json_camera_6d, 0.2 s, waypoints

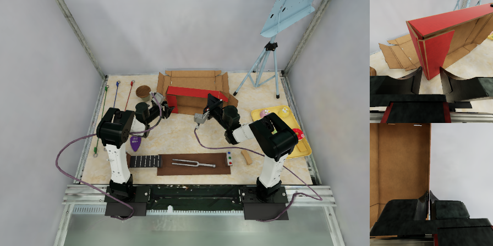R 120 -132 979, -60 -67 44, -6 -52 -85, 3. L -82 -99 1076, 69 -59 43, 73 57 -38, 48. Camera 960, -4 -50 -87
{"right": {"position": [0.120, -0.132, 0.979], "rotation": [-0.800, 0.536, -0.272, -0.057, -0.518, -0.854], "gripper": 0.003}, "left": {"position": [-0.082, -0.099, 1.076], "rotation": [0.019, -0.572, -0.820, 0.727, 0.571, -0.381], "gripper": 0.048}}

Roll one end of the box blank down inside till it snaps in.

{"right": {"position": [0.128, -0.133, 0.988], "rotation": [-0.810, 0.520, -0.272, -0.058, -0.533, -0.844], "gripper": 0.000}, "left": {"position": [-0.077, -0.108, 1.078], "rotation": [-0.001, -0.570, -0.822, 0.814, 0.477, -0.331], "gripper": 0.047}}
